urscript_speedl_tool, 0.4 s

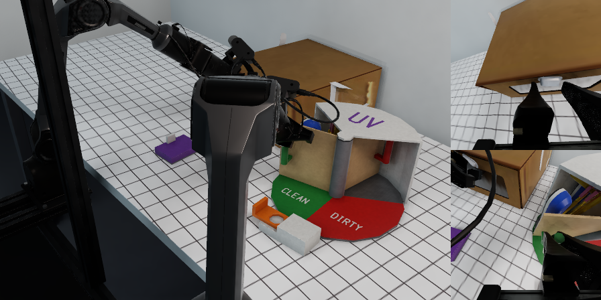R 126 505 845, 34 74 58, 87 -1 -50, 15. L 46 505 1104, 51 62 60, 54 31 -78, 46. Camera 626, 0 53 85, 100 0 0

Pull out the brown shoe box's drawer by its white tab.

speedl(in_tool([-0.055, 0.027, -0.055, 0.27, -0.01, -0.28]), a=5) # right
rq_move(227) # right
speedl(in_tool([-0.001, -0.001, 0.001, 0.02, -0.02, 0.01]), a=5) # left
rq_move(135) # left
